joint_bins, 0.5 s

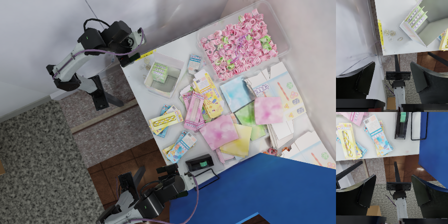R joints 15 87 111 -88 6 12, 275 -250 311, 46 1 -89, 3 -100 1, 87. L joints 11 85 111 -86 4 10, 279 359 319, 50 2 -87, 1 -100 -2, 87. Camera 339 -25 1284, 2 6 -100, 94 -33 0

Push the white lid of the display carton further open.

136 125 90 174 121 116 255 116 121 106 173 119 108 255
